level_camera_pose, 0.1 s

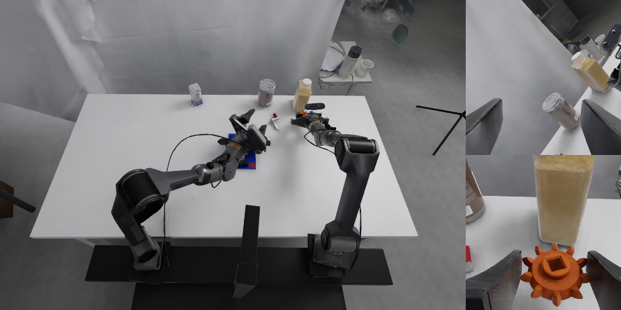R 334 862 748, -8 46 89, 100 3 8, 56. L 92 656 538, 51 0 86, 60 71 -36, 62. Camera 927, 1 85 52, 100 -2 0
R584716437492546589600503508056 L523664384551500586560571464062

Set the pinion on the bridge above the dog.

R583715427497561580599510496015 L527665377562500578544582465043
